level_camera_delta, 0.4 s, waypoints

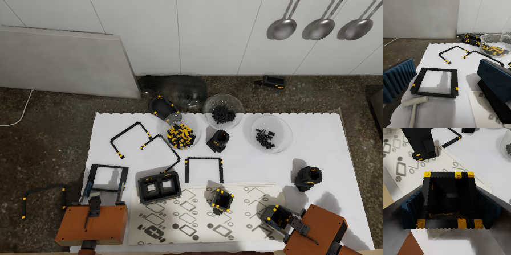R 276 727 0, -51 74 44, 65 0 76, 54. L -257 686 88, -3 38 93, 100 3 2, 88. Camera 798, 1 92 38, 100 -1 0

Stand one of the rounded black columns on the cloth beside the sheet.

R500502499500500500518 L500500500
